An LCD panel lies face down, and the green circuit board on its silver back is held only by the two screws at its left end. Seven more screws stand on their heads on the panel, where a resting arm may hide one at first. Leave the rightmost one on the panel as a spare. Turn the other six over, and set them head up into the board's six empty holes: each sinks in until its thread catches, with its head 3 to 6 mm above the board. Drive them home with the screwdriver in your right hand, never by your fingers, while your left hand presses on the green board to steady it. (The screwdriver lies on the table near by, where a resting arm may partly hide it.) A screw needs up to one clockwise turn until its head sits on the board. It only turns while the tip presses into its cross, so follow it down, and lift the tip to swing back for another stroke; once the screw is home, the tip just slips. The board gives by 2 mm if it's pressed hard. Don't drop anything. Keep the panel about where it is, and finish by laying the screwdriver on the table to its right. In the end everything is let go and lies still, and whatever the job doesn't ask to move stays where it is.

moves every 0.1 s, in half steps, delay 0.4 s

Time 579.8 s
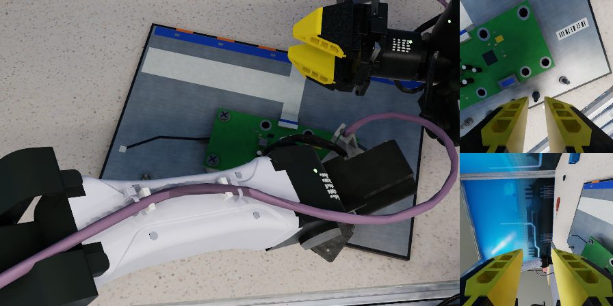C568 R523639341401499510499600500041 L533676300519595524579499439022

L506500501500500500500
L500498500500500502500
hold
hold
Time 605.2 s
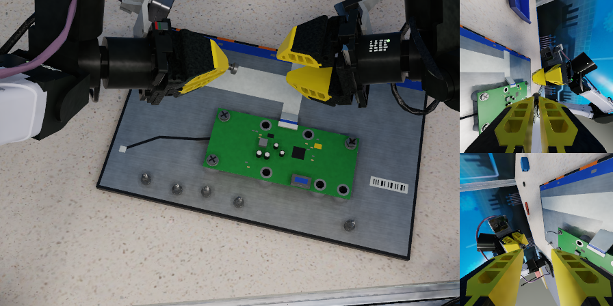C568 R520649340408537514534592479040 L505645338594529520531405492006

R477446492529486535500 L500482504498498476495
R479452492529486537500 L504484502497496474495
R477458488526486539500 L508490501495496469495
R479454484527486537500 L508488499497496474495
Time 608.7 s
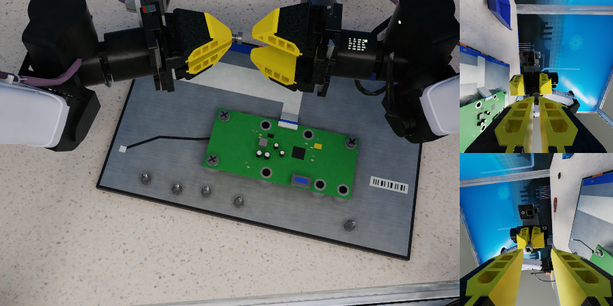C568 R512643344401502511501600492040 L506640344597500524500400501006

R499482492512496505500
R498486496510498503500
R500492498506500503500
R500494498
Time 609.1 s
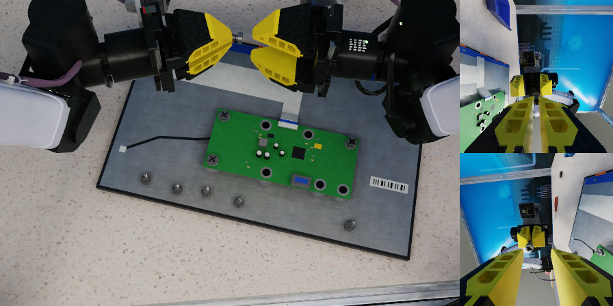C568 R512643343401500510500600494040 L506640344597500525500400501006

R500494498
R500496498
R500496500
R496492496506498503500 L506500497
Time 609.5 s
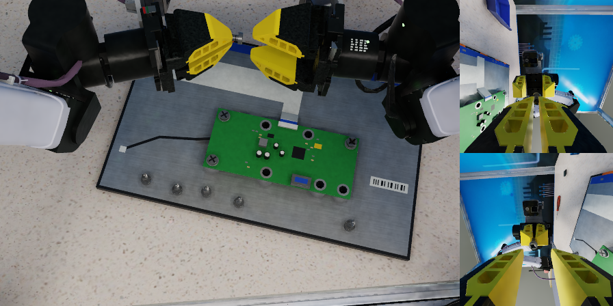C568 R512641342400499509498600497040 L506640344597500525500400501006

R493488493508498503500 L511500493500504500495
R493488493508498503500 L509500493
R493490493506498503500 L509500493
R493492493 L511498491500504500495
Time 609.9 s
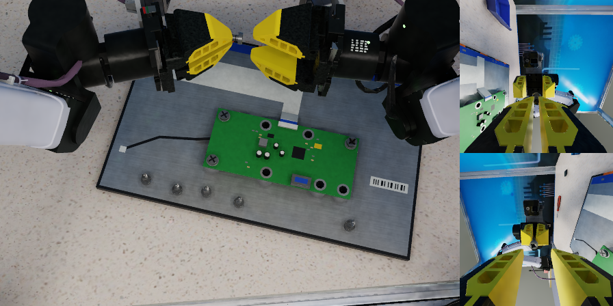C568 R512641342400498509498600498040 L506640344597500525500400501006

R494494495 L509498493
R496496498 L507498495
R500496502
R502496502
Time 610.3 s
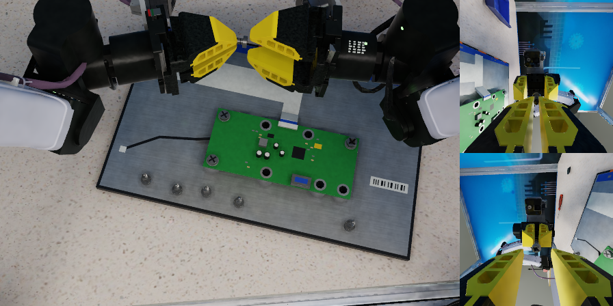C568 R511640341400497507497600500040 L508641343597500523500400501006

R502496504 L500496500
R502496504 L500496500
R502496504 L500496500
R502496504 L500496500
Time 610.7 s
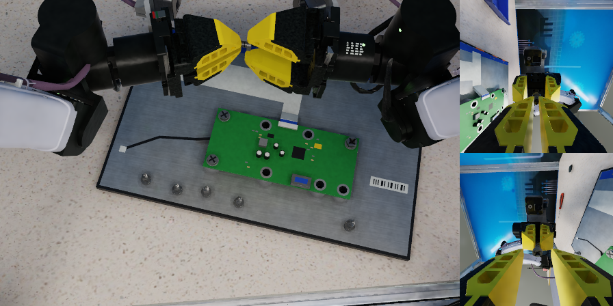C568 R510640340400497506497600501040 L509641342598500522500400501006

R502496504 L500496500
R502496504 L500496500
R502496504 L500496500
R502498502 L500496500
L500496500
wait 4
L500496500
L500496500
L500494500
L500494500
L500494500
L500494500
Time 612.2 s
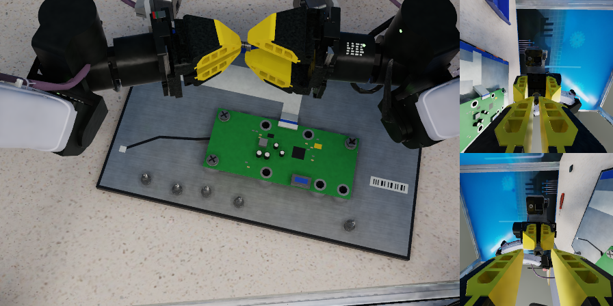C568 R510640340400497506497600501040 L509641342598501522500400502006

L500494500
L500494500
L500494500
L500494500
L500494500
L500494500
L500494500
R500498502500500500460 L500494500
R500498502500500500460 L500494500
R500498502500500500482
R500498500500498500489
R500498500500498500489
R498498500500498500489
L500498500502500500517
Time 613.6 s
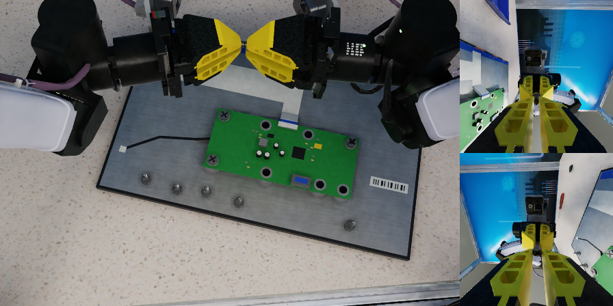C568 R510640340400497506497600501013 L509641342598500522500400502006

L500498502502500500517
L500498502502500500513
hold
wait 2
R510500499496502483490 L484506494507504515500
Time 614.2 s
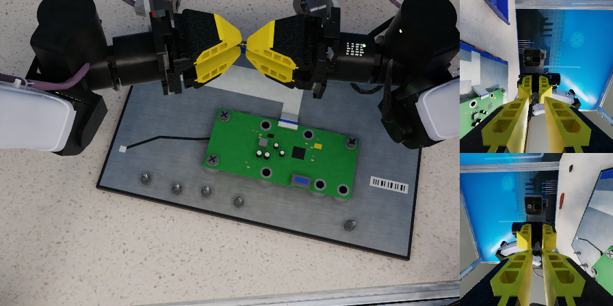C568 R510640340400497506497600501013 L509640342598500522500400501022

R522502500491506469490 L471508489513508529500
R535504495488510457490 L462514472520512540500
R545520496483512448490 L460526460526514547500
R547546496474514441490 L469554445521516552500
R549564491468514439490 L480574436517516556500
R552572481466514436490 L490578435515516558500
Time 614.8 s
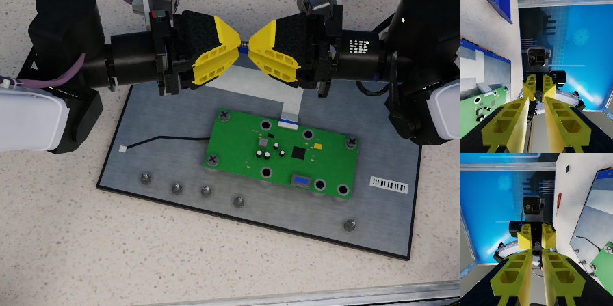C568 R511637339400503507503600502013 L508639340598506521507400498022

R553568473468514437490 L496574435517514558500
R551564469470514437490 L506570436519516558500
R549558467472514439490 L506568438521514558500
R544558464474514439490 L507566446523512556500
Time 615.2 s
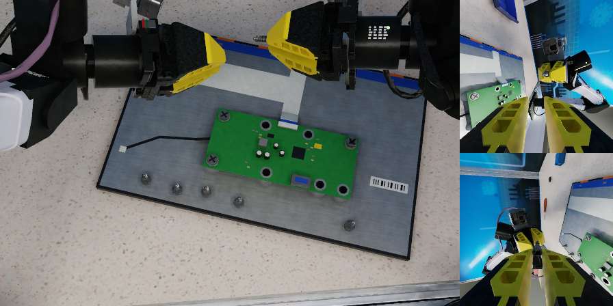C568 R516637339404526513526596497013 L503641334595526518529406483022

R538556459476512439490 L505562450525512557500
R534554461476510439490 L506560454525510557500
R534550465478512440490 L504560458525510557500
R533552469478514440490 L505560464525510557500
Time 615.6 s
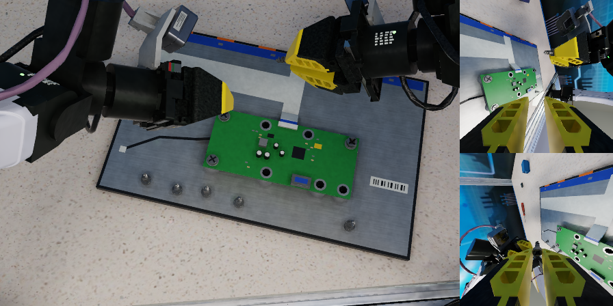C568 R523644337417553516551585483013 L506648323587548514550418472022

R531562471476514439490 L505558470525508557500
R531570473472518439490 L502558474525508555500
R530568477472518441490 L500560480523506552500
R528556479477518452490 L493560489518502546500
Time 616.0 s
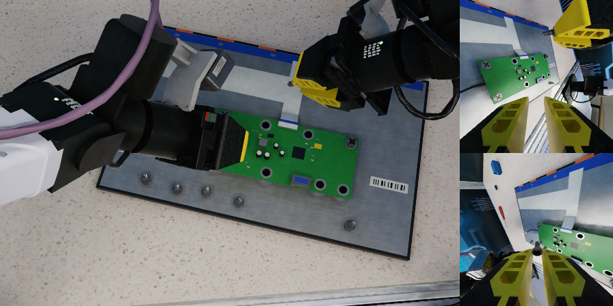C568 R526650333434574515570567475013 L509656314573567514566437458022

R528546483480516456490 L490562497514502544500
R526540484480516458490 L488560499512502539500
R521538486482514460490 L490554499512502537500
R522536484481514464490 L490550499511504533500
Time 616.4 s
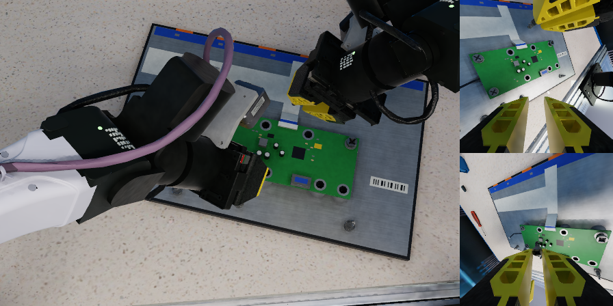C568 R527657330454588511582547468013 L513660307558579519574459447022

R524530482483512470490 L490542501507502527500
R524528482483512468490 L488542503507502529500
R520526484483512464490 L488542503509504533500
R518530482482512460490 L490546501508506537500
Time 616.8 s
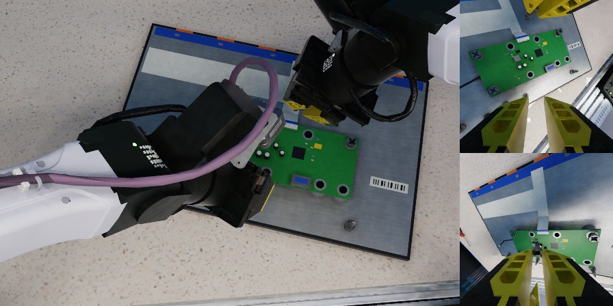C568 R527660331467594509587534463013 L513665306546585524578474443022

R522530480482512462490 L488546501508506537500
R526526478483512468490 L484542500505504529500
R528520479484510474490 L480536502502502522500
R526516480488508481490 L482530502500500518500
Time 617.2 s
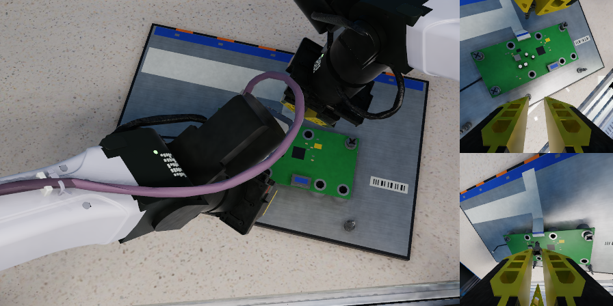C568 R527662331477597508588524460013 L514667306539588528579484440022

R522514480488506483490 L484530500498500516500
R520516480488506483490 L486530501499500514500
R520516480488506483490 L488530499497500514500
R518516482487506485490 L488530499497502514500
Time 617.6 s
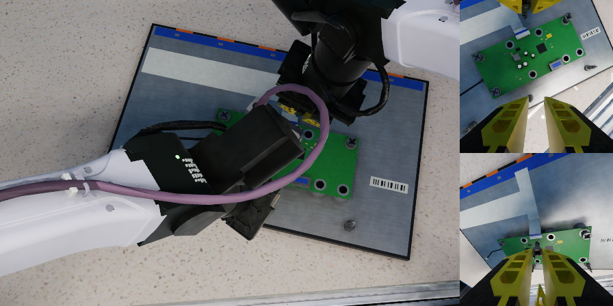C568 R528664331485599505589516457013 L514669306532589531579493439022

R518516482489506485490 L488530499497502512500
R518516482489506485490 L490530499497502512500
R518516482489506485490 L490530499497500512500
R518516482489504485490 L490530499497500512500
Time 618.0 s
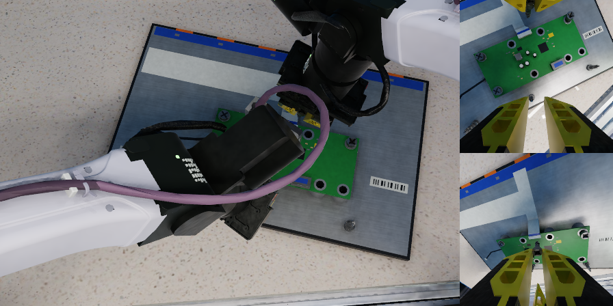C568 R528664330485599505589515457013 L513669306531590531579494439022

R518516482489504485490 L490530499497500512500
R516514483489504487490 L490530499497500512500
R513512485491504487490 L490530499497500512500
R513510487491504489490 L490526499497500512500
R513510487491504489490 L492514499499502508500
R511510487491504489490 L496504500
R511510487491504489490
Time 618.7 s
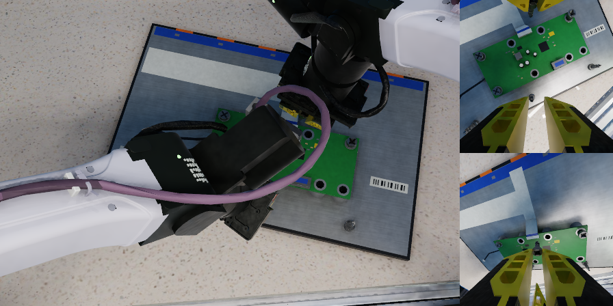C568 R529665330487599504589513456013 L513670306530590531579494439022

R511510487491502489490
R513510487491502489490
R513510487491502489490
R513510487491502489490
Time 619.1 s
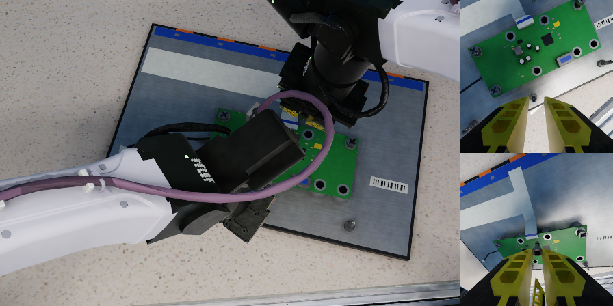C568 R529665330487599504589513456013 L512673306527592530579497439022

R511510487491502489490
R511510487493502489490
R511510487493502489490
R522520480487502485490 L496512498498498504500
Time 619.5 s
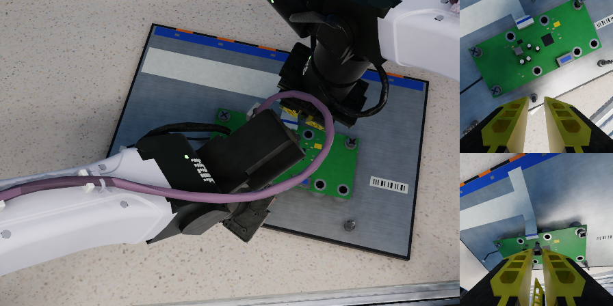C568 R529665330488599504589513456013 L512673306527592530579497438022

R529528473482502478490 L492522497495498508500
R531530471482502478490 L490524497495498508500
R529530473482502478490 L490526495495498510500
R524526478486502483490 L492524497495498508500
R522526480486502483490 L492524497495498508500
R520524480485502485490 L494520497495498506500
R520518480487502485490 L496512498
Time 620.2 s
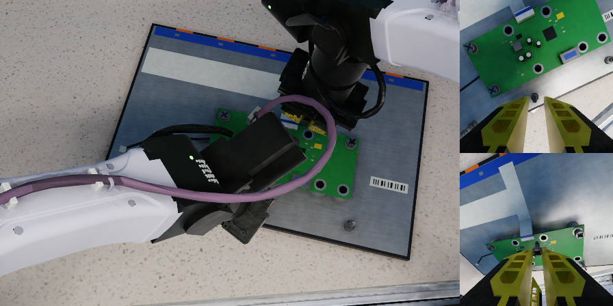C568 R530667329491600501589508455013 L511675305524593529579499438022

R518512482489502487490 L498506500
R513508487493502491490
R509504491495502493490
R507502495496500498490 L498502500
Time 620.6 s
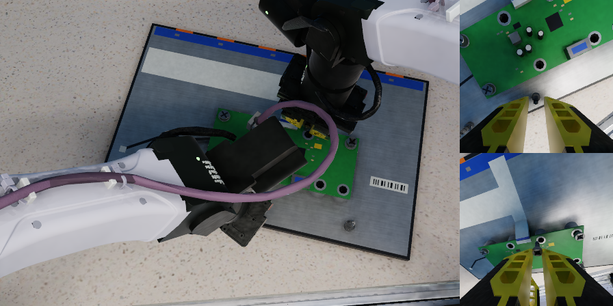C568 R531669328494600498589505455013 L510678305521594527579500438022

R506502497
R507502495
R505502494 L498504500
R507502495 L498504500
R507502495
R507502495
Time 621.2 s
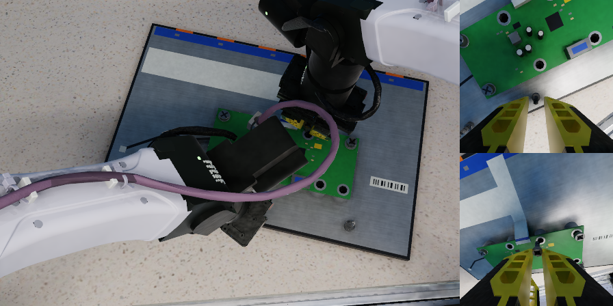C568 R531669328494600498589504455013 L510678305521594527579500438022

R505502494
R507502495
R507502495
R507502495
R505502494
R505502494
R505502494
R505502494
R505502494
R505502494
R505502494
R505502494
R504502496
R502502496
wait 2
R502516496496500496490
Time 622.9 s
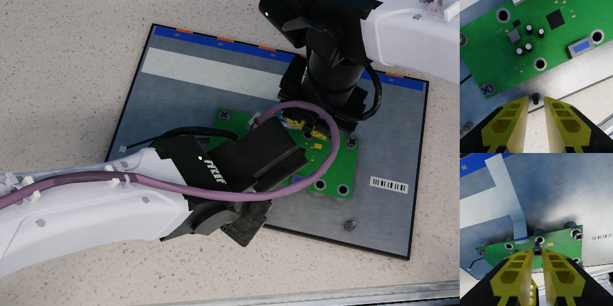C568 R531669328495600497589504455013 L510678305520594527579500438022

R505526494493500493490
R504526496493500493490
R504522496494500495490
R502520496494500495490
R503522494494500495490
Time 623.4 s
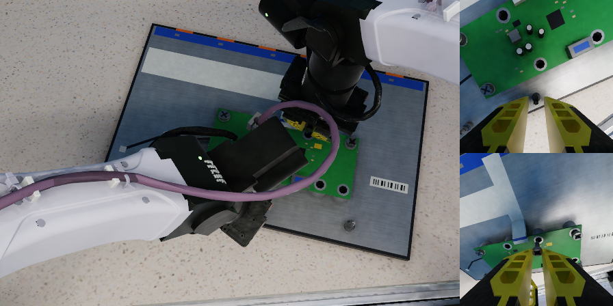C568 R531670327496600496589502455013 L510678305520594527579500439022

R503526494492500495490
R505522494494500495490
R505524494492500495490
R505530494493500493490
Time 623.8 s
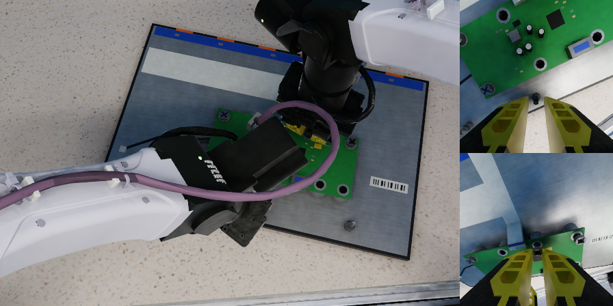C568 R532673327498600494589499455013 L510678305520594527579500439022

R505532492493500493490
R505532492492500495490
R505532494494500495490
R505532492494500495490
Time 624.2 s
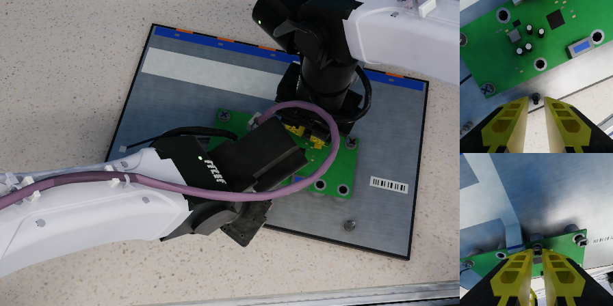C568 R532674327499600492589497455013 L510678305520594527579500439022

R505532492494500497490
R505532494494500497490
R505532492494500497490
R503532492494500497490
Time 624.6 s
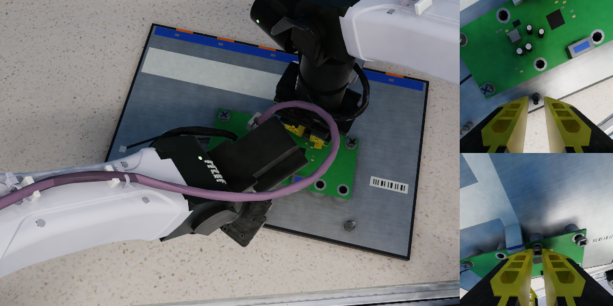C568 R532674327500600491589496455013 L510678305520594527579500439022

R503532492494500497490
R503524492494500495514 L500500500500502498478
R505518492494500495507 L500500500500500498478
R505504492494500497505 L500496498500502498493
R503486494 L502494498500502498495
R503474494503498514500 L500478498495498485495
R500464496507496529500 L500462500489494471495
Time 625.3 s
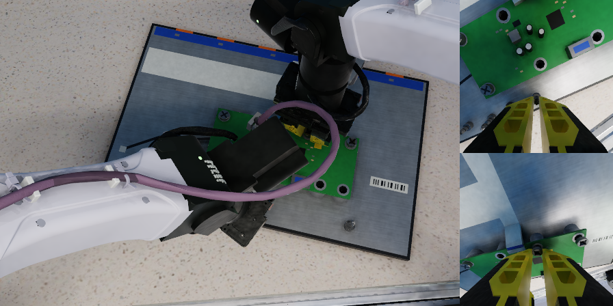C568 R532674327501600491589495455018 L510678305520594527579500439006

R502452498514494544500 L498442504484490458495
R497442506519494552500 L495426508483486448495
R491440511521492556521 L501420512483488444495
R480444516523490558521 L505422513483490442495
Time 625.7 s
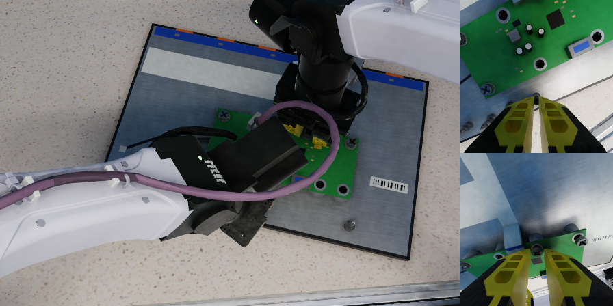C568 R532674327500599490590495456020 L510678305521594526579499439006

R474448520523488558512 L504428518483492442495
R472446521522488560500 L504430520484492440495
R467444525524486561500 L505430527484492440495
R463440527526486563500 L507428529484494438495
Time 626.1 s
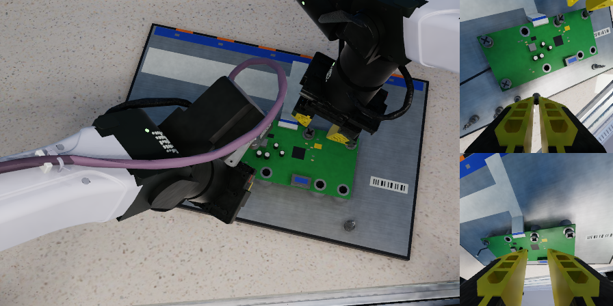C568 R534666327479598496589517457034 L507669308537591520582478447006

R459440528528486563500 L509428533486494436495
R457438530528486565500 L509426535488496437495
R455438532530488565500 L508428537490496437495
R453436534532488565500 L508428539490496437495
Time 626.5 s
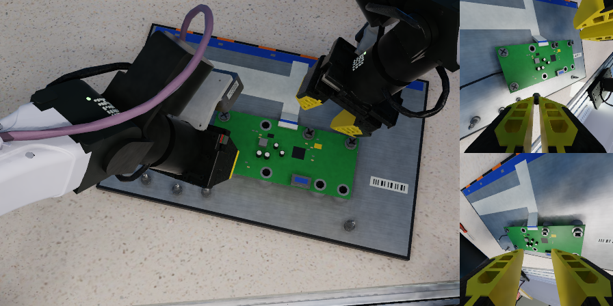C568 R533659329457590501583540460040 L505662313555582516579455459006

R451434533534486566500 L508436543490496437495
R448432535534488568500 L506444545488496439495
R446430537534488568500 L506454545486496438495
R444432535534490568500 L506454547488496439495
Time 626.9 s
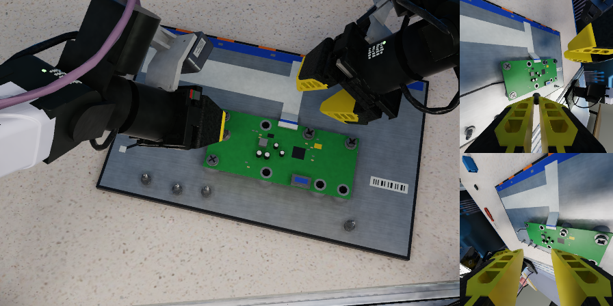C568 R529654332436576505571562466040 L503655321573567515568433471006

R445436533532490565500 L508450547490498441495
R449446529530490561500 L508448545493498445495
R458454524525490551500 L509450533498500454495
R462454516525490549500 L510454525500500458495
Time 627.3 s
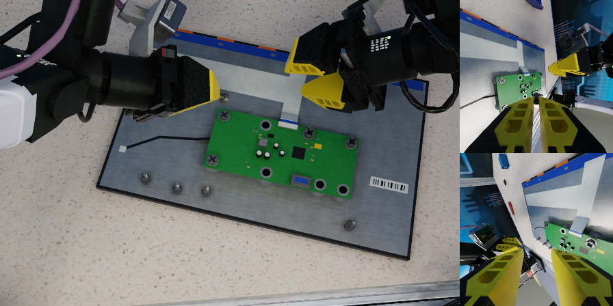C568 R524649336418556509553581475040 L502649330586548517551415484006

R467454509526490545500 L510460519502500462495
R474460503524492541500 L509466515501500464495
R476460500523492536500 L507468513503500468495
R480458494521492530500 L503468506506502476495
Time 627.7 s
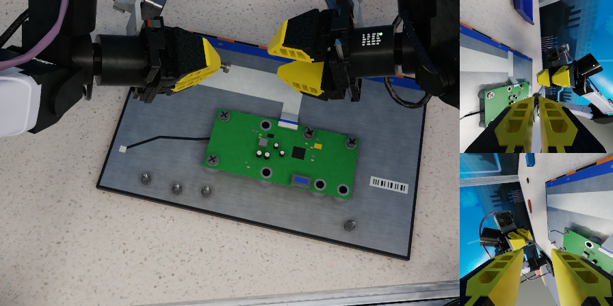C568 R518646340407535511533593482040 L503646339593530520532405495006

R479460490523490532500 L506468501506502475495
R479466486523490534500 L508472497505500472495
R479472484523488536500 L513478495501498468495
R484468482523490534500 L511480493503498472495
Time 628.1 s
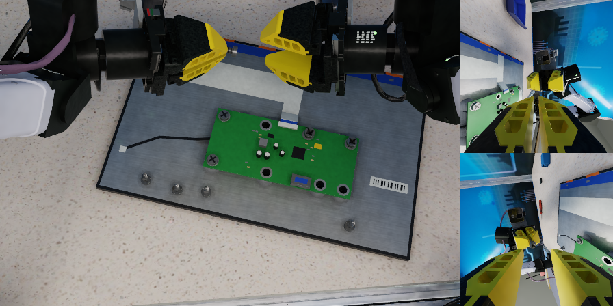C568 R515645343403521513519597486040 L505645343596518522518402501006

R490460481524490526500 L507472493508498479495
R494456477522492520500 L505468488513500485495
R496462476519492514500 L503472488513500491495
R496474476515494509500 L503482486511500495495
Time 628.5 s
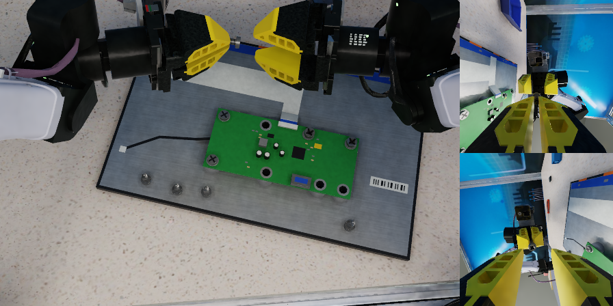C568 R512645345401509512508599489040 L505644345597509524507400506006

R498480476513494507500 L503488486511502495495
R498482476511494507500 L503488486510502497495
R498482476511494507500 L501490486510502497495
R498482476511494507500 L501490486510502497495
